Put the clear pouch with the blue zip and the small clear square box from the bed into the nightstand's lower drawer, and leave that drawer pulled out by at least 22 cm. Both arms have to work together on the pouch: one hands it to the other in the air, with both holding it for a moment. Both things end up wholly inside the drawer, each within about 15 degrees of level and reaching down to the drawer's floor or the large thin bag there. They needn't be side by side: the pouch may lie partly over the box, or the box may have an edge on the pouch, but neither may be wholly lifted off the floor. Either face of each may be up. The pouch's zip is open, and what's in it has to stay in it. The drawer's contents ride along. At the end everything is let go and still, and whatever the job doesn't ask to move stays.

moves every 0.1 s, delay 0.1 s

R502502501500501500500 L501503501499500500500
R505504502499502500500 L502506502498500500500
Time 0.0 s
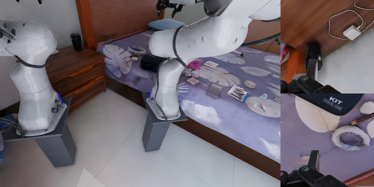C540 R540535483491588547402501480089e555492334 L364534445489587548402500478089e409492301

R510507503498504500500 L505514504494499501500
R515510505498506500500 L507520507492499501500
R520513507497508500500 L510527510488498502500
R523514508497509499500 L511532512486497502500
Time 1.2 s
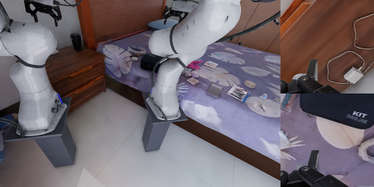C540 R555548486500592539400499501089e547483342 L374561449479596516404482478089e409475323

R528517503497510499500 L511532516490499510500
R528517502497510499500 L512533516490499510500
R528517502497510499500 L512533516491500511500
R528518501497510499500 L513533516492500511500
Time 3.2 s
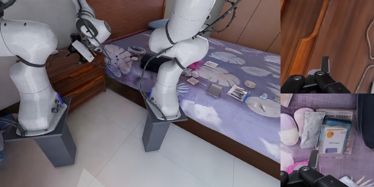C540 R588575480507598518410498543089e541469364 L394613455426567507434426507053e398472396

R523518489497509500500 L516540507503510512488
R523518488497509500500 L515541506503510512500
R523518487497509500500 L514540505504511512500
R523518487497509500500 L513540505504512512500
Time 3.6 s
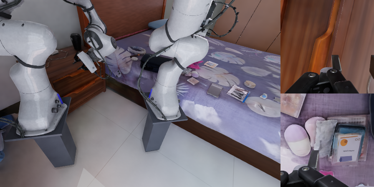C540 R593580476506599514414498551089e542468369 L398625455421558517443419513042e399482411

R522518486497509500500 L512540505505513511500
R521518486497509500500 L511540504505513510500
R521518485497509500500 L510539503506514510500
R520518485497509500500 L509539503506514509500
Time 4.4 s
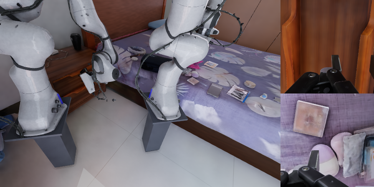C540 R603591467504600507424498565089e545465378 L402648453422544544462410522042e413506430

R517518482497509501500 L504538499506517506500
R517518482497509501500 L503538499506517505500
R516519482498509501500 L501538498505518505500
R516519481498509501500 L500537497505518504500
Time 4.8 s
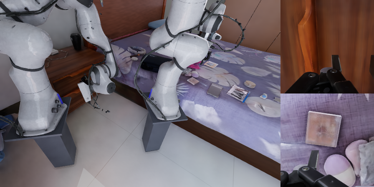C540 R607597462502600504430499571089e547465382 L403660451429539558470408525042e420519433

R513517483498508501500 L499535497504517503500
R511514485498507501500 L499530498504515502500
R509511488499506500500 L499525499504513502500
R507506493499505500500 L501515502504509501500
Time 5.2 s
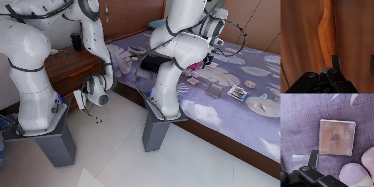C540 R610601457501600501434499576089e549464386 L401670448437537569476407528042e426530434

R506505494500504500500 L502512503504508501500
R505504495500504500500 L503510504503507500500
R506503495500504500500 L502509504503507500500
R505503495500503500500 L501508503503507500500
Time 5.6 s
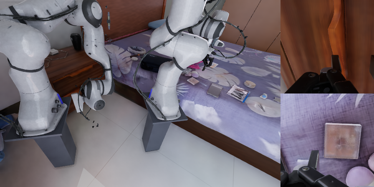C540 R611603456500600500437500577089e550464387 L401674447441537572478407530042e428535434

R505503496500503500500 L501508502503507500500
R505503496500503500500 L501508502503507500500
R506503495500504500500 L502508502504507500500
R506502496501503500500 L502506503504506500500
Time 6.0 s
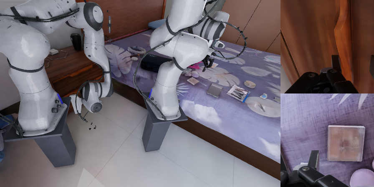C540 R611604454500600499438500578089e550464388 L400676447445537575480407530042e429538434

R505501498 L503503503503504500500
R504500499 L503501504503503500500
R503500500 L504499505503503500500
R503499500 L504498506503503500500
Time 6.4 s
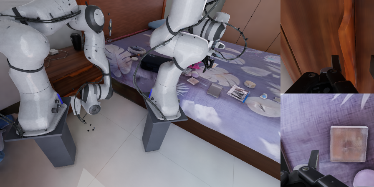C540 R612605454500600499439500579089e551464389 L400678446446536576481407530042e430540434

R503499500 L503498505503503500500
R502499500 L503499503502502500500
L502500502
hold
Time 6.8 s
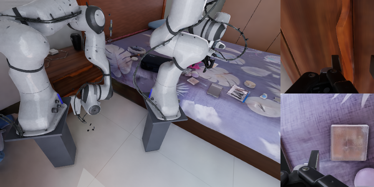C540 R612605454500600500440500580089e551464389 L401677447447534578481406529042e431540433

hold
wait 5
R501505501 L497502503
R502510503 L494504507
R504520505 L489508513
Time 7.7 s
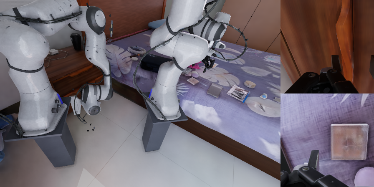C540 R613605454500600501440499580089e551464390 L400677448448534578482406528042e431541433

R505529507 L485512517
R505536509 L482515518
R506539510498498500500 L481518518498498499500
R508539511497497500500 L481519518498497499500
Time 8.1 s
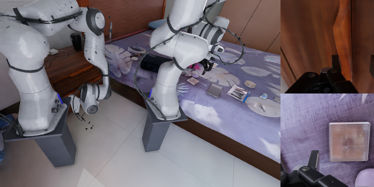C540 R613613456499600503441497580089e555465398 L396679454449532580483405526042e430542434

R510539511497497499500 L482519517497497499500
R509538509497498499500 L485518515497497499500
R507537507497498499500 L487517514497498499500
R505533506497498499500 L490515511496498499500
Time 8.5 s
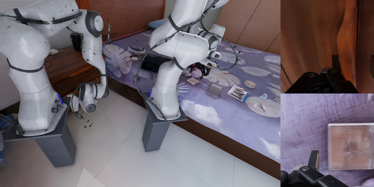C540 R615623457500600502440498580089e560467412 L391682460448531579482405525042e427544435

R503528506498498500500 L491513509496499499500
R503523506 L493511507496499500500
R503520505 L493510507496499500500
R503515504 L494510505496498500500
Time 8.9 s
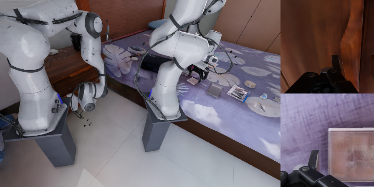C540 R615630458500600501440499580089e563471421 L389684463448531579481405525042e426545436

R502512503 L495509504496498500500
R502508504 L496508502496499500500
R501506504 L497508500496499500500
R501504505 L498507499495499500500
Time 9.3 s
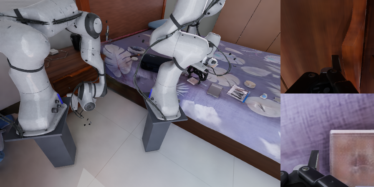C540 R616632458500600500440500580089e565472424 L388685465448531579481405525042e425546436

R501503504 L498507498495499500500
R501503504 L499506499496499500500
R500502504 L498506499496499500500
R500502504 L498504499496499501500
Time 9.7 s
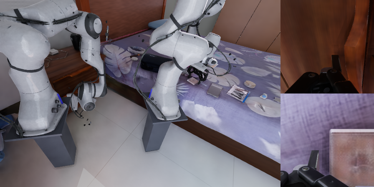C540 R616632458500600500439499579089e565472424 L388686464448533579480406526042e425546436

R500502502 L499503500
L499501500
R500501500500499500460 L501499500500500500460
R500500500500500500460 L501498500500500500460
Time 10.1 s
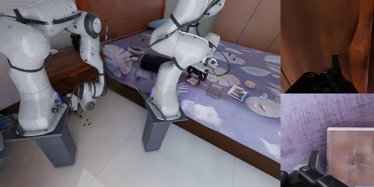C540 R616633459500600500439500579086e565473425 L387687464447534577481406529038e424546437

R500499500500500500460 L502498500500500500462
R500499500500500500460 L502502499499499499472
R500499500500500500460 L502503499499499499474
R500499500500500500460 L502503499499499499474
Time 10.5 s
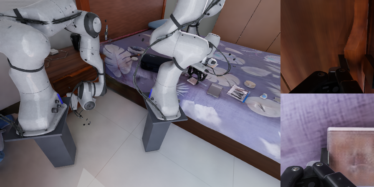C540 R616633459500600500439500579068e565473425 L387686464447533578482406528026e424545437

R500499500500500500460 L502503499499499499474
L502503499
L502503499
L502503499
L502503499
L502503499
L502503499
R500491500 L502503499
R500485500 L502503499
R498480500 L502503499
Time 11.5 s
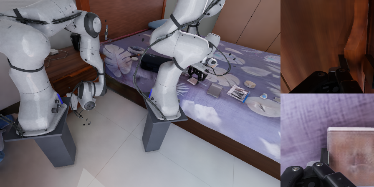C540 R617632459501600500438500578068e565473425 L387686464447533578482406528026e424545437

R495482501 L502503499
R492482501 L502503499
R490484499 L502503499
R490485498 L502503499
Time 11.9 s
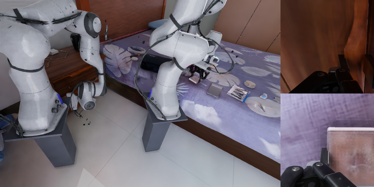C540 R618628459501600500438501578068e564471422 L387686464447533578482406528026e424545437

R489485498 L502503499
R489485497 L502503499
R488485497 L502503499
R488487497 L502503499
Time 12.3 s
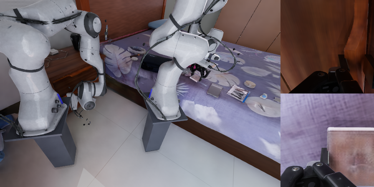C540 R619625459501600500438501578068e562470419 L387686464447533578482406528026e424545437

R488490497 L502503499
R488493497 L502503499
R488495497 L502503499
R488496497 L502503499
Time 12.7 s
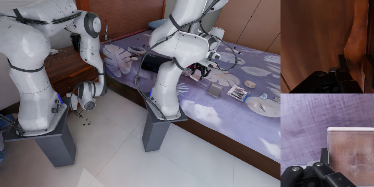C540 R618624459501600500438500578068e562469416 L387686464447533578482406528026e424545437

R490496498 L502503499
R494497499 L502503499
R497498499 L502503499
L502503499
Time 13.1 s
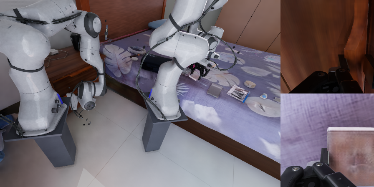C540 R615623459500600500438499579068e561468414 L387686464447533578482406528026e424545437

L502503499
L502503499
L502503499
L502503499
L502503499
R502501501 L502503499
R502501501 L502503499
R502501501 L502503499
R502501501 L502503499
R502501501 L502503499
R502501501 L502503499
R502501501 L502503499
R502501501 L502503499
L502503499
L502503499
L502503499
L502503499
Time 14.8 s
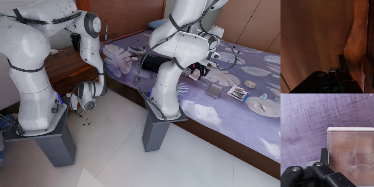C540 R616622459500600500439499579068e561468414 L387686464447533578482406528026e424545437

L502503499
L502503499
L502503499
L502503499
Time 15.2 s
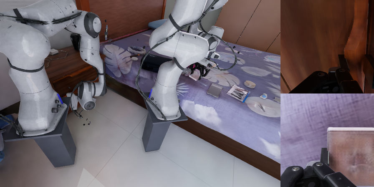C540 R616623459500600500438500579068e561468414 L387686464447533578482406528026e424545437

L502503499
R496495504 L507503496
R494491508 L512503493
R488481517499499500490 L521503488
R482472525499499501490 L529503482
R483471523 L531503481
R481467525501499501490 L533503480
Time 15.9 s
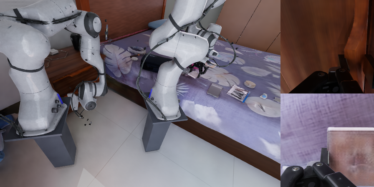C540 R613619465500600497437502578068e559467412 L390686463446534577481406528026e425545436

R479465524 L534503479
R477462526500499502490 L534503479
R481470520 L529503482
R480469520 L529503482
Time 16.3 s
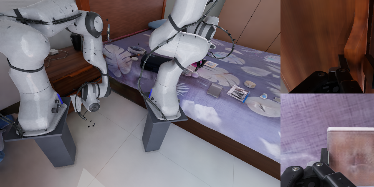C540 R607610473498600497436501577068e556466407 L396686459445534576480406528026e427545435

R479469520500499501490 L530503482
R476466523 L532503481
R480471518500498500490 L528503483
R479471518 L530503482
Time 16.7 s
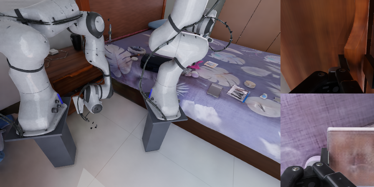C540 R602602480497600496435501576068e554465404 L401686456446535576479406528026e430546434

R477471518499498501490 L531503481
R476472519 L532503481
R472474522 L536503478
R468477525499499501490 L540503476
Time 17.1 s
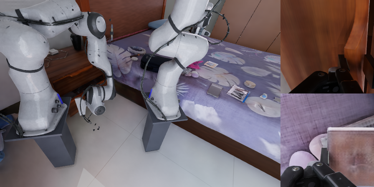C540 R595595486497600495433502574068e552464402 L406686452446535576479406528026e433547433

R466483524499499502490 L543503474
R465488524 L545503473
R465493523499499502490 L546503473
R466497522499499502490 L545503473
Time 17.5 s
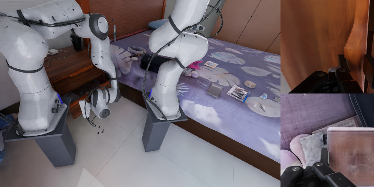C540 R585591493496600494431502572068e550464402 L416686447446535576479406528026e437548430

R466500521499499503490 L545503473
R466502521498499503490 L544503474
R466502520498499502490 L544503474
R466502520 L544503474
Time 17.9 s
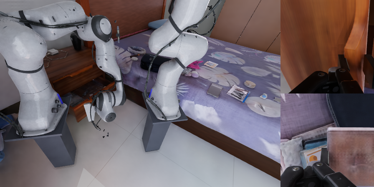C540 R575591499495600493429502571068e549465405 L426686440446535576479406528026e442550427

R465502520498500502490 L544503474e528512477
R464501519498500503490 L545503474e529512475
R464501518498500503490 L545503474
R464501517 L545503474
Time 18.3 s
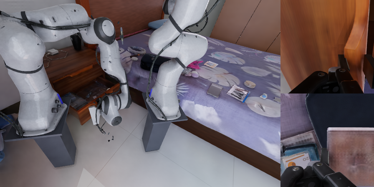C540 R565591504494599492428502569068e548465409 L435686434446535576479406528026e448551422

R463501515498500502490 L541503477
R463501514498499502490 L537503479
R462501513498499502490 L529503484e520509479
R462501513 L523503488e518507480
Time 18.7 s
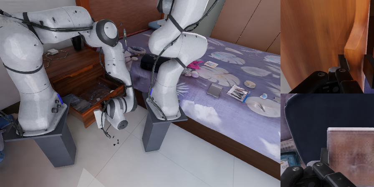C540 R554591508494599490426502568068e546466412 L444685429446536577479407528026e452552418

R462502512498500502490 L517503491
R462502511498500503490 L513503494
R461502510498500503490 L510504496
R461501509498500502490 L508504497
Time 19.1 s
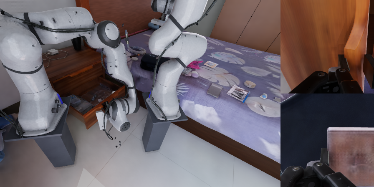C540 R542591511492599489425502566068e544466415 L446685427446535577479406528026e455553416

R461501507498500502490 L508503497500502501514e511502487
R460501506498500502490 L507504498500502501510e511501487
R460501505498500502490 L507504498500502501522
R461501505498500502490 L503500498501501501514
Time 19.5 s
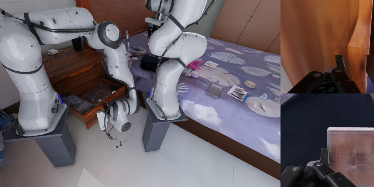C540 R531591513492599488424502565068e542467417 L449687427447536577480407530037e456553414

R461501504498500502490 L500497493502502501511
R461502503498500503490 L498497489501504501500
R460502502498500503490 L501493483501507501500
R460503501498500502490 L503489478501510501500e515491481
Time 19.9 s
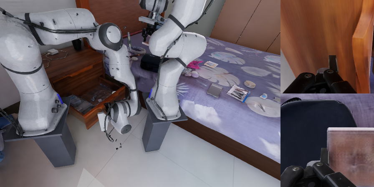C540 R519591514491599487423501563068e540468419 L451687425450535579482406530048e459553410

R463503500498500502490 L502473482501510500500e513476485
R466503499 L501458488502510499500
R472503499498500502490 L498448496503508498500
R474502499 L491441507500505499500
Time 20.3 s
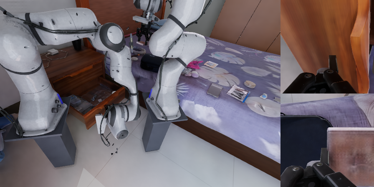C540 R509591513490598485421501562068e538468421 L453683419458535584487406533048e462548407

R474502499 L485438513497503500500
R473502498498501502490 L479438516495502501500
R473502497498501502490 L472443520490501503500
R473502497 L468448523487501504500
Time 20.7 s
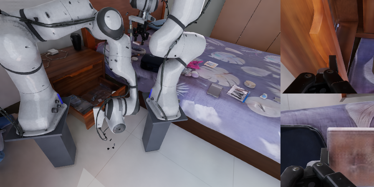C540 R502592512490598485421501561068e536469422 L451669423460537584490407536048e458534410

R474503497498500502490 L465451525485501504500
R480502498 L472460520488501503500
R480502497 L472460519488502502505e457435509
R479502497 L472460519487502502505e454434503
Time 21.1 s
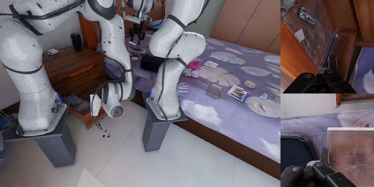C540 R495592511489598484420501560068e535469423 L443660430457545578494412547049e448518415

R476502496498501502490 L470458520486503502500
R479502496 L473462518490502502500
R479502496 L470461520489502502500
R479502495 L467461520488501501500
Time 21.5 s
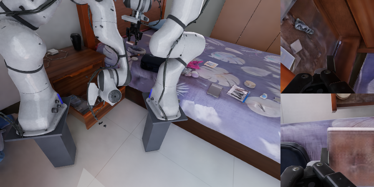C540 R490592510489598483419501559068e534470423 L437652436455554572496419558053e437503416

R476502495498501502490 L465460521487501501500
R480502496 L468464517490501501500
R479502496 L465463518490501500500
R479503495 L464463516488501500500
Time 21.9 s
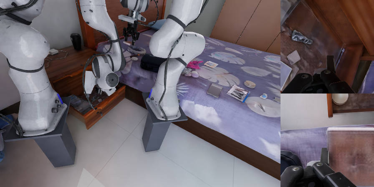C540 R484593508488598482419501559068e532470424 L431644443454562564497427568053e424490412

R476503494498501501490 L460462518487500500500
R480503496 L464466514490499500500
R479504495 L460466514489498499506
R479505495498501502490 L458466511488497498506
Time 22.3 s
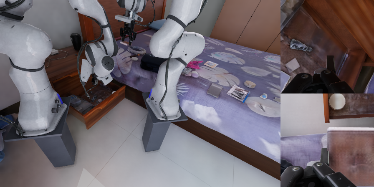C540 R478593506489598482419502558068e531471425 L424637450455571555496437577054e413480405

R476506494 L455466511486497498505
R472509491499500502490 L452465512486496497500
R468512490 L452466511485495496500
R465515488499500502490 L453469508486495495500
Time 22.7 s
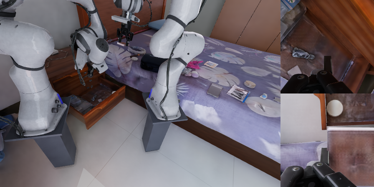C540 R472595503489597480418502557068e529471426 L415629456457580542491450586059e405473396

R464518489 L455472505486495494500
R465520489499501503490 L456476502486496493500
R465520490499501503490 L457478500485496492500
R466520489 L457480499485496492500
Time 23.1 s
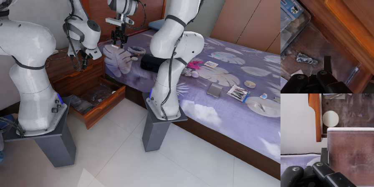C540 R462599498488597478417502555068e526473428 L406621462464589528484464592059e399469388

R466520489 L457482499485496491500
R466520488500501502490 L457483498484496490505
R466520487 L457485498484496489505
R467519486499501503490 L458486498484497488505
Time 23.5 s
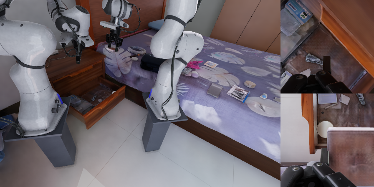C540 R453605493488597477416502554068e522475430 L396615466474596513477481596065e396467384

R468519485499501503490 L458488497483497488500
R468519484 L457489495481497488500
R468519484500501502490 L459490494479498487500
R468519483 L461491495478498485500
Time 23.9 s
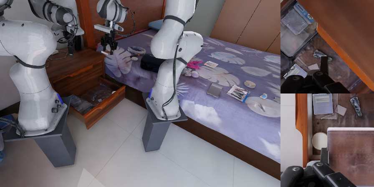C540 R444610487487596476415502553068e518478432 L384609470488599501475496597066e393467383

R470518484500501502490 L465494495478499485500
R477514490 L473500494482499488500
R482511493 L478504493483499489500
R486509496500502502490 L483505491484499489500
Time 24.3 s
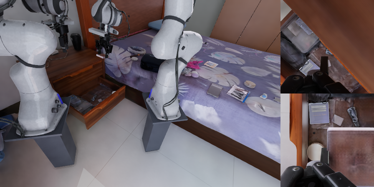C540 R437614482487596475414502551068e515480433 L375604473500599488476512596066e390468387

R487508497500502502490 L484504490485498490500
R488507497500502502490 L485503489486498491500
R489506498500502502490 L486503488487498492500
R490506499500502502490 L489504487488498493500
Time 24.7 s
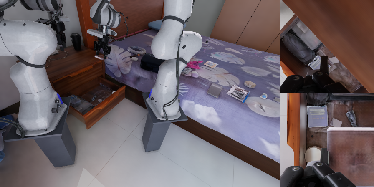C540 R435615481487596475414502551068e514481434 L371603475508598480478521595066e387470392

R491505499500503502490 L490503487488498493500
R491505499500503502490 L490503486488498493500
R491505499500503502490 L489502486488498493500
R492504499 L491503485490498494500
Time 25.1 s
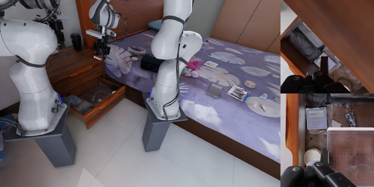C540 R434616480487596474414502551068e513481435 L369602476512596476479526594066e385472395

R494503500 L494504485491498495500
R495503501 L497505483492498496500
R495502502 L498505482492498497500
R495502502 L498504482492498498500
